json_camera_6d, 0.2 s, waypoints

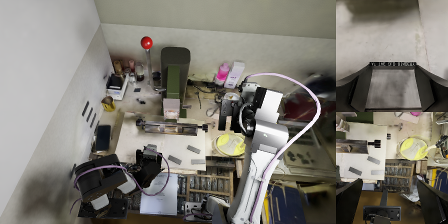R 233 34 663, 1 -22 98, 100 5 0, 87. L -88 213 958, 9 -61 79, 99 14 -1, 70. Camera 947, 2 -54 -84
{"right": {"position": [0.233, 0.034, 0.663], "rotation": [0.043, -0.975, -0.218, 0.999, 0.046, -0.005], "gripper": 0.087}, "left": {"position": [-0.088, 0.213, 0.958], "rotation": [0.104, -0.780, -0.617, 0.990, 0.139, -0.009], "gripper": 0.070}}

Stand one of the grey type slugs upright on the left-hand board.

{"right": {"position": [0.234, 0.034, 0.663], "rotation": [0.044, -0.976, -0.215, 0.999, 0.046, -0.005], "gripper": 0.087}, "left": {"position": [-0.081, 0.203, 0.946], "rotation": [0.000, -0.747, -0.664, 0.994, 0.069, -0.079], "gripper": 0.059}}
